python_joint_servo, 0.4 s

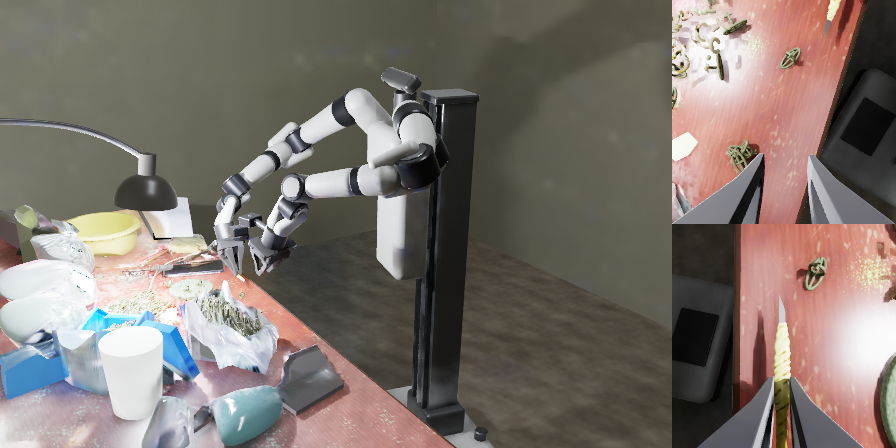R joints -45 44 -56 -98 10 13 -62, 483 -46 30, -13 57 -81, 98 22 0, 10. L joints -62 65 -67 -120 53 49 -21, 448 132 107, 20 -37 -91, -87 -49 1, 27. Torso joints 520. Base. Camera 784 1747 824, -29 -89 -34, -95 31 0
right.servo_j([-0.787, 0.775, -0.982, -1.702, 0.179, 0.227, -1.085])
right.gripper.move(0.010)
left.servo_j([-1.087, 1.132, -1.165, -2.103, 0.921, 0.848, -0.371])
left.gripper.move(0.027)
torso.move(0.520)
base.move(0.000, 0.000, 0.000)

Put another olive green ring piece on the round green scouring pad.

right.servo_j([-0.766, 0.758, -0.982, -1.677, 0.159, 0.210, -1.076])
right.gripper.move(0.000)
left.servo_j([-1.092, 1.160, -1.170, -2.117, 0.917, 0.838, -0.379])
left.gripper.move(0.029)
